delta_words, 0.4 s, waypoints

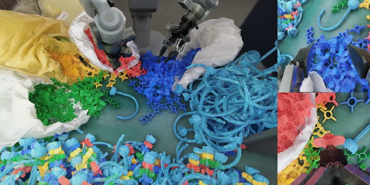R -118 618 437, -10 98 15, 50 18 -85, 2. L 116 555 454, -54 62 -57, -42 40 82, 54. Camera 757, 0 89 45, 100 0 0

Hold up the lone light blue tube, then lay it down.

R left 17 up 29 near 15 tipnear 1 cw 5 tipright 6 close 2 L left 39 down 28 near 18 tipaway 1 cw 6 tipright 5 close 8
